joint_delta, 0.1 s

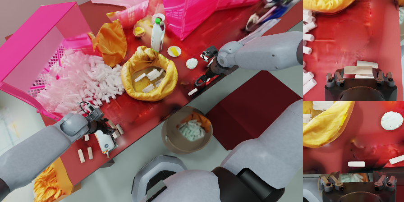R joints -81 -45 1 104 125 -29 -14, 356 -511 153, 17 0 -98, -1 -100 0, 84. L joints 132 65 -70 -95 -78 24 21, 468 31 73, 5 -34 -94, -100 -10 -1, 69. Camera 173 -32 907, 31 -23 -92, -59 -81 0

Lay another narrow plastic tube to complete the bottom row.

R500500500500500500500501 L510557486500520504515488
